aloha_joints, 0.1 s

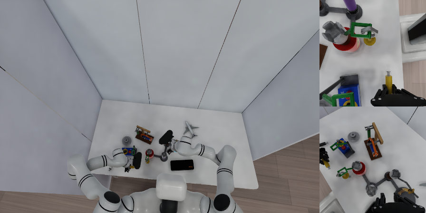R joints 60 99 -122 -98 -125 -93 207, 324 -34 165, 18 18 -97, 73 -69 1, 29. L joints -38 -73 152 104 120 62 -151, 225 246 52, -1 -2 -100, -99 11 1, 15. Camera 27 21 1349, 46 1 -89, 1 -100 -1
[-0.655, -1.273, 2.647, 1.819, 2.094, 1.086, -2.628, 0.25, 1.049, 1.735, -2.124, -1.714, -2.184, -1.619, 3.620, 0.47]

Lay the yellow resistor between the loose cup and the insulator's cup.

[-0.712, -1.225, 2.571, 1.882, 1.998, 1.167, -2.733, 0.00, 1.009, 1.662, -2.079, -1.692, -2.150, -1.597, 3.549, 0.44]
